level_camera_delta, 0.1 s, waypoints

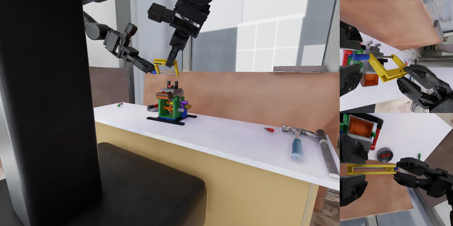R 1 -30 773, -27 57 78, 31 -71 63, 21. L -90 8 863, 78 56 -29, -37 4 -93, 28. Camera 231, 0 25 97, 100 0 0

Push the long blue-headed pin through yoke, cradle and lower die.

R500500501500500500479 L503503498500500502501
